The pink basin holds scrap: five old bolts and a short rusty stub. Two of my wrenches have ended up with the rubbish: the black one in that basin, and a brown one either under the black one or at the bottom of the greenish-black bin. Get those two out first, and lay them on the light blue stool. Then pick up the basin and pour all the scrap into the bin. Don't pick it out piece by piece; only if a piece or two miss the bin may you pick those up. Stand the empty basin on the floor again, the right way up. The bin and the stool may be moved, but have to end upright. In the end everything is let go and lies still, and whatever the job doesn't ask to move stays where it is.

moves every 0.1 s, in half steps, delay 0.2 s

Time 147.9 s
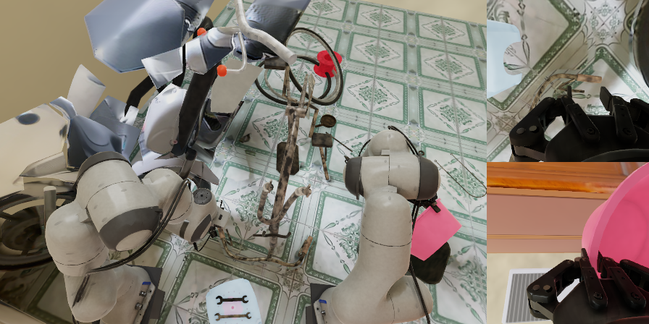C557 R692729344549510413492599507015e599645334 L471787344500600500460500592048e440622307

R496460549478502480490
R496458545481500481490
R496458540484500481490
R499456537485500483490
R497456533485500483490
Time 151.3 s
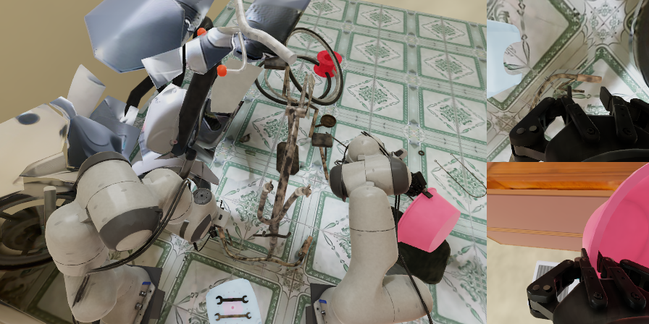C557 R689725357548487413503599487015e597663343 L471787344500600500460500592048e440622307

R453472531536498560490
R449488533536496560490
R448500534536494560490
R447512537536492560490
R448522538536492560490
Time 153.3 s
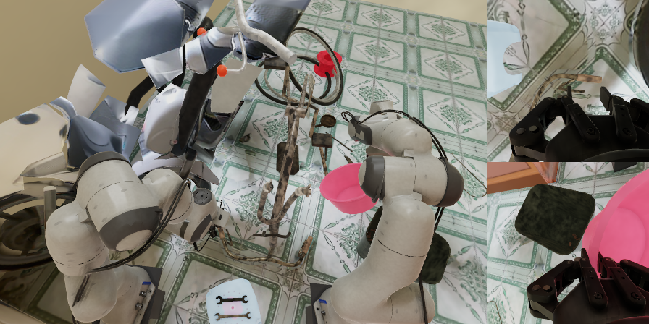C557 R657749387517581445407532519015e606636327 L471787344500600500460500592048e440622307

R446580553536496544490
R452570550534498539490
R454572551534500539490
R455574553535500538490
R459566551534502534490
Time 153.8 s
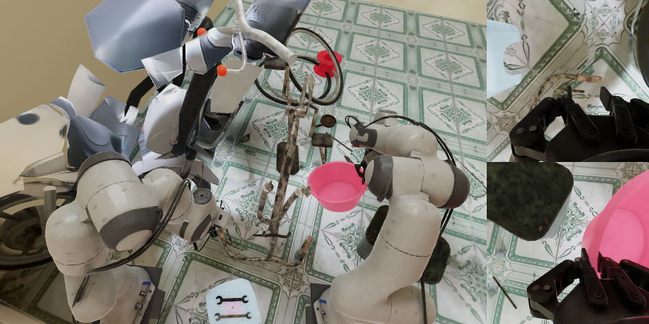C557 R649764392500591458401507516015e611638327 L471787344500600500460500592048e440622307

R460568550534502534490
R460570550535502536490
R465564550534504534490
R464568548534504534490
R467570549534504532490
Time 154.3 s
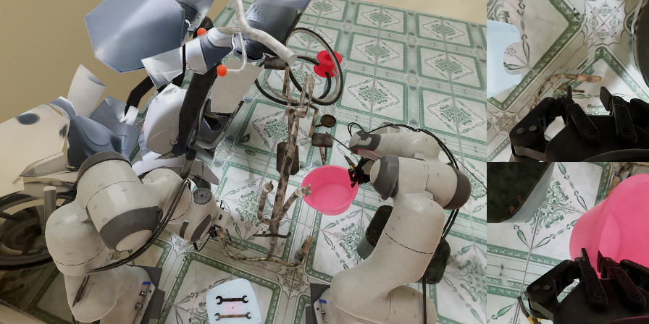C557 R642779396483594470402486510016e617643329 L471787344500600500460500592048e440622307

R468574551535506533490
R469578550534506532490
R473580548532508531490
R476580549531508529490
R482582552530510527490
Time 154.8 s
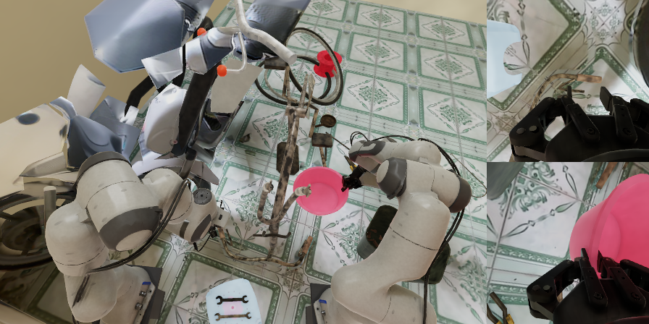C557 R636796398467593482406467502016e625651331 L471787344500600500460500592048e440622307

R486582555528510524490
R493568556524512521490
R496554554520514517490
R501544554517516511490
R503532553514516509490
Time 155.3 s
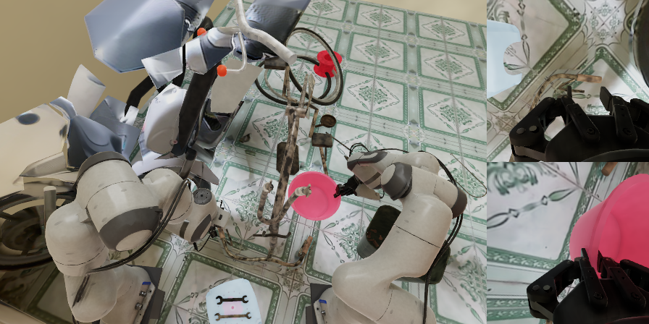C557 R632813398456589490411456495016e633663333 L471787344500600500460500592048e440622307

R504526552513516507490
R505512549511516508490
R506508546510516506490
R506508542510516506490
R506506537510516506490
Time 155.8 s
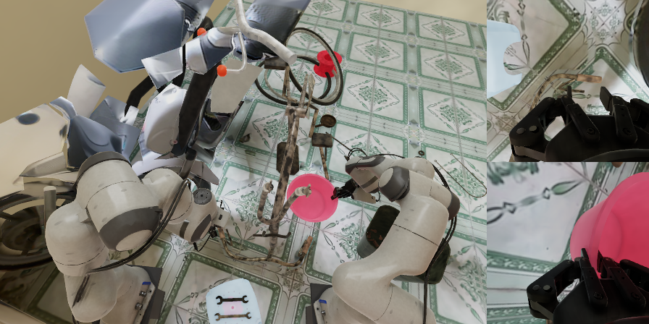C557 R631821400454589492412454493015e636671335 L471787344500600500460500592048e440622307

R507512535509516504490
R508516532509514504490
R507514530509514504490
R507516530507514505490
R508518528507514505490
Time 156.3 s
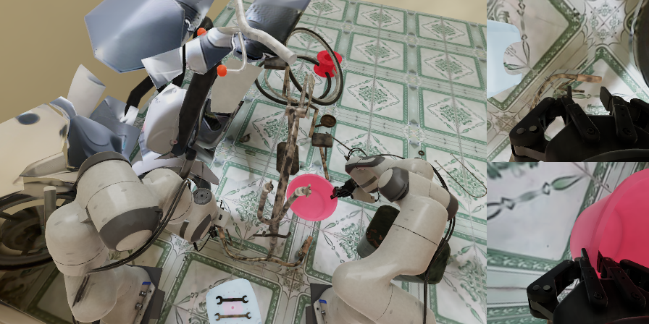C557 R631823401453588493412453494015e636673335 L471787344500600500460500592048e440622307

R508518528508514503490
R507516526506514503490
R505514527508514503490
R508510528508514503490
R508508528508514503490
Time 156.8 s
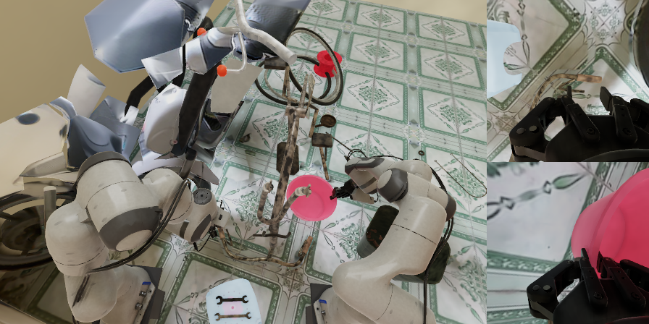C557 R631825401453588493412453494015e636675335 L471787344500600500460500592048e440622307

R508504529508514503490
R508504529508514503533
R508504529508514503533
R508504528508514503533
R506504520505510502524
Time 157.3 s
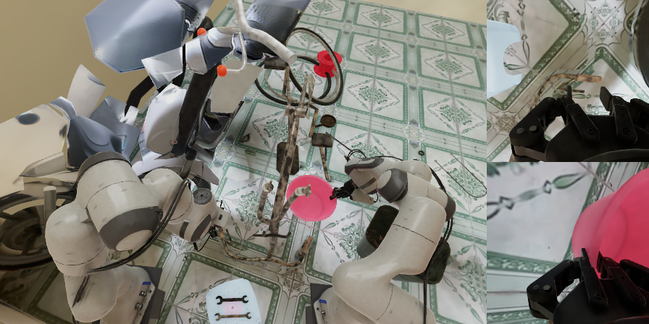C557 R631826402453588494412452494020e637676335 L471787344500600500460500592048e440622307

R506502511503506501515
R503500505500502500505
hold
hold
R496498497
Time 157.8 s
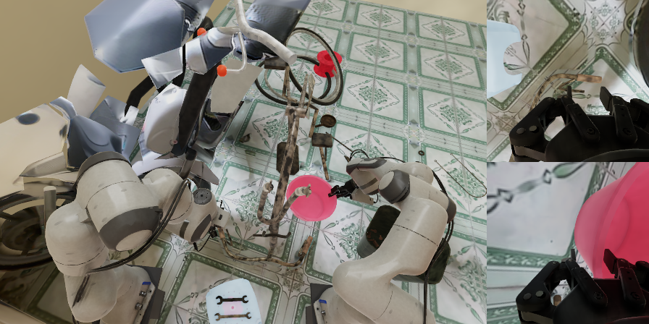C557 R632826405451587500413452498049e638678335 L471787344500600500460500592048e440622307

R498498496
R498500496
R498500496
R498500496
R498500496
R500500496
R502500495
R502500495
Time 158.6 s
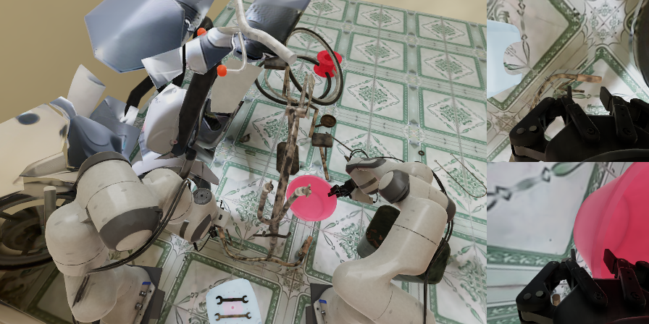C557 R632826405451587500413451497049e638678335 L471787344500600500460500592048e440622307

R502500495
R502498495
R500498496
hold
hold
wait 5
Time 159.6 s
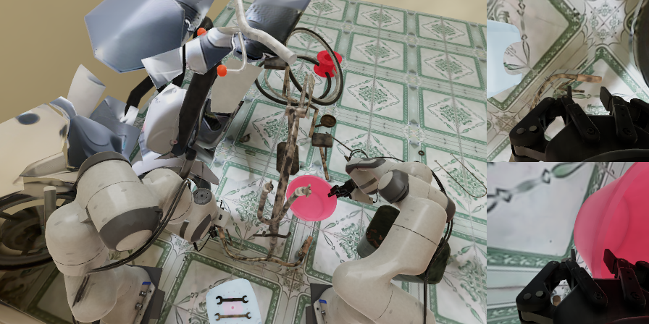C557 R632826405452588499413452498049e638677335 L471787344500600500460500592048e440622307

hold
R512476498
R523454497
R546416492
R561382487501500497500
R571358472500500496500
R575346459499500494500
R572346440500498491500
R569350428499498489500
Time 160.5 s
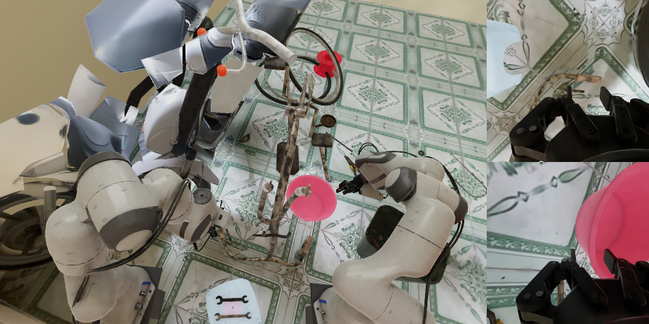C557 R641812405453588500412453498049e638667331 L471787344500600500460500592048e440622307

R561360414497498486500
R557364405499498485500
R548380401499498485500
R540394403499498485500
R537404393499498485500
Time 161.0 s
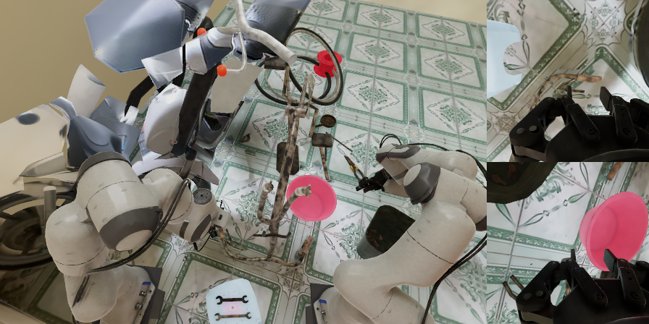C557 R656786394460592499408460498049e637645320 L471787344500600500460500592048e440622307

R536408387501496484500
R532420389502496486500
R530432397504496487500
R526444410505494488500
R518462434506494490500
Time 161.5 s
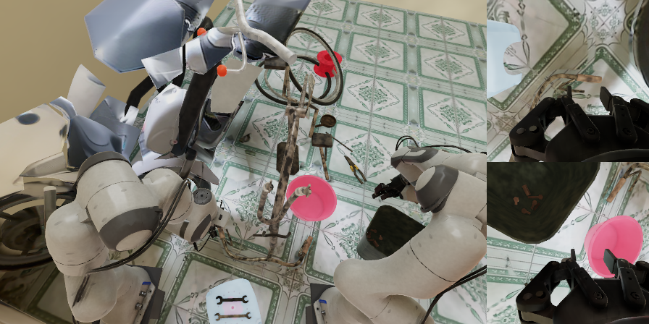C557 R664770376468595497405468501049e631629308 L471787344500600500460500592048e440622307

R516474449506492490500
R515482459506492490500
R516486465506492490500
R517486468507494492500
R518486475507494492500
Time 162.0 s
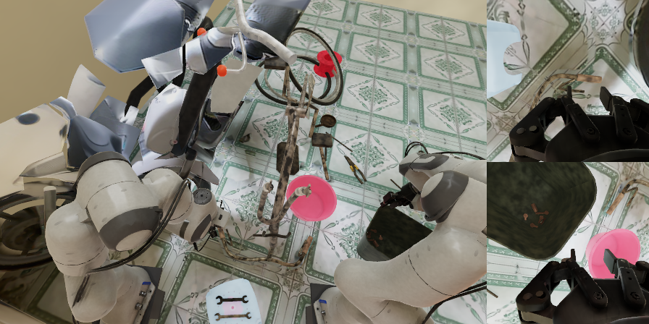C557 R666763363471596496404471501049e626621299 L471787344500600500460500592048e440622307

R518488479505494493500
R519488484505492493500
R518490486505492493500
R516490487506492495500
R517492489506492495500
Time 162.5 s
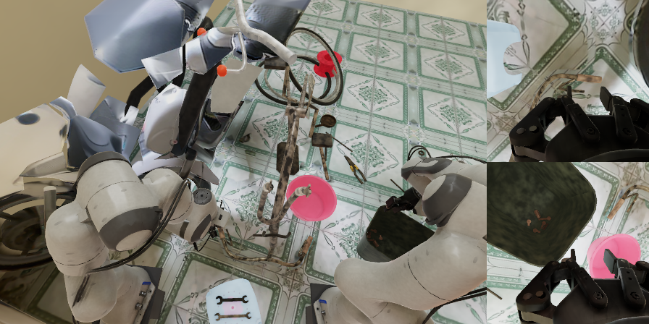C557 R667762358473596496404473501049e624619296 L471787344500600500460500592048e440622307

R517492493506494495500
R518494500506494495500
R515496503506494495500
R514496506506492495500
R514498506506492495500
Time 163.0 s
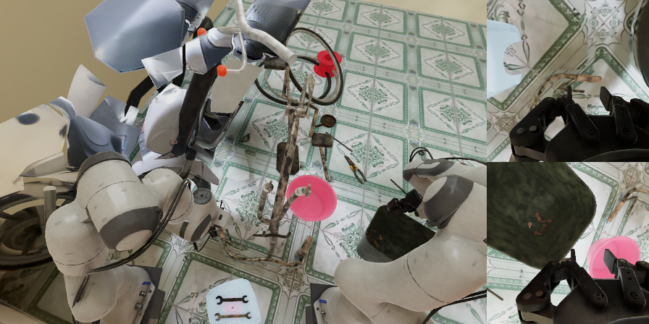C557 R667761355473596496404473501049e623618294 L471787344500600500460500592048e440622307

R515498508506492495500
R512498505506494495500
R509498504504496495500
R502498504
hold
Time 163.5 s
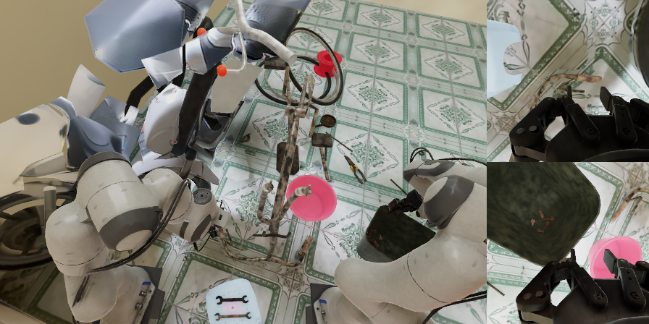C557 R669761356475597498403475498049e623618294 L471787344500600500460500592048e440622307

hold
hold
hold
hold
hold
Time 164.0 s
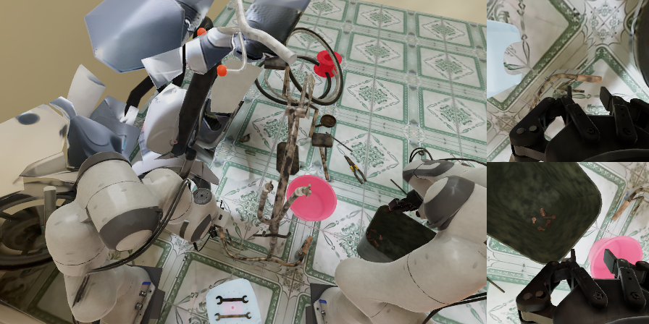C557 R669760356476597499403476497049e623617293 L471787344500600500460500592048e440622307

hold
hold
hold
hold
hold
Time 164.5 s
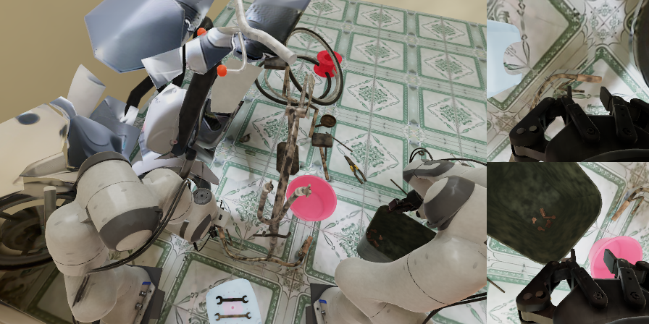C557 R669760356476597499403476497049e623617293 L471787344500600500460500592048e440622307

hold
hold
hold
hold
hold
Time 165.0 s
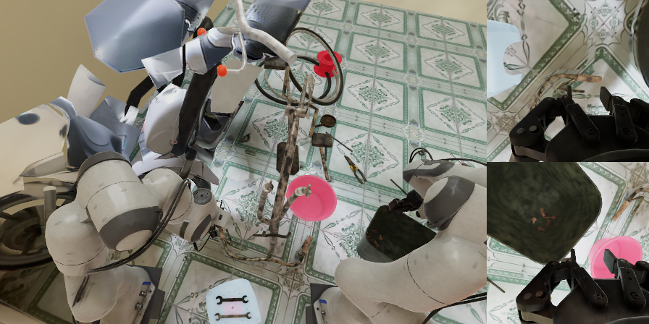C557 R669760356476597499403476497049e623617293 L471787344500600500460500592048e440622307

done
